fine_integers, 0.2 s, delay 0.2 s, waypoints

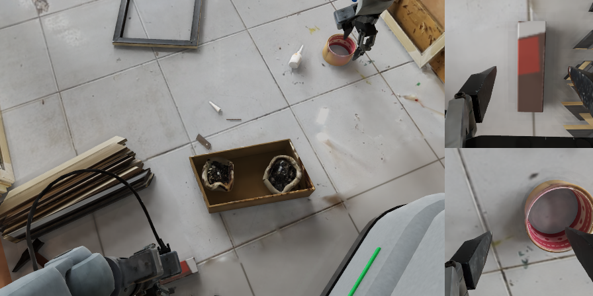R 326 -560 82, 0 1 -100, 77 -64 -1, 74. L 330 193 72, -16 -26 -95, -85 53 -1, 69. Camera 219 147 864, 23 -30 -93, -78 -62 0
32614,-55991,8204,-28412,-13245,20,7369,33048,19263,7215,13863,-25042,2260,6947

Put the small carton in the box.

32555,-56032,8231,-28419,-13237,25,7356,33205,19387,6615,13888,-25043,2263,5174
